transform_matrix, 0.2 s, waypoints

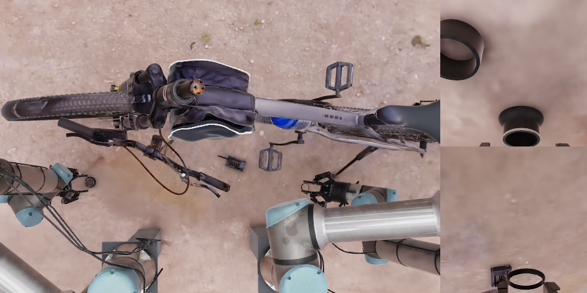R 217 -378 173, 11 72 -68, -95 27 13, 32. L 237 481 51, 6 -66 -75, 100 3 5, 56. Camera 299 21 1610, 5 -5 -100, -1 -100 5
right matrix: -0.283 -0.952 0.112 0.217 -0.636 0.274 0.722 -0.378 -0.718 0.133 -0.683 0.173; gripper: 0.032
left matrix: 0.014 0.998 0.057 0.237 0.749 0.027 -0.662 0.481 -0.662 0.052 -0.748 0.051; gripper: 0.056

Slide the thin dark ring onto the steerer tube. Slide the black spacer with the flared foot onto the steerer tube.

right matrix: -0.282 -0.953 0.111 0.216 -0.636 0.273 0.722 -0.378 -0.718 0.133 -0.683 0.173; gripper: 0.000
left matrix: 0.038 0.998 0.053 0.238 0.731 0.009 -0.682 0.467 -0.681 0.064 -0.729 0.031
